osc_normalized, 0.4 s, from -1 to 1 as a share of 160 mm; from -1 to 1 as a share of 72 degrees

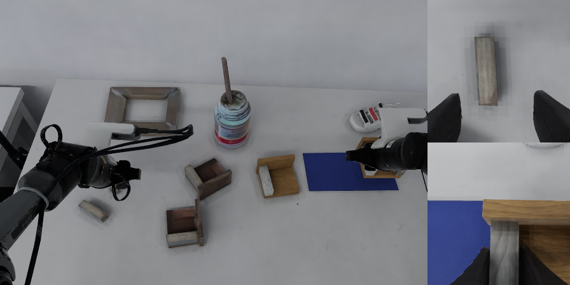R 442 -270 68, 49 5 -87, 6 -100 -2, 17. L 362 269 72, 39 1 -92, 2 -100 0, 47. Camera -5 38 762, 56 3 -83, 6 -100 0

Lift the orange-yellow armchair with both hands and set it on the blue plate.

[0.000, -0.001, -0.005, 0.000, -0.002, 0.000, 0.98, 0.000, -0.003, 0.007, 0.004, -0.004, 0.001, -0.03]
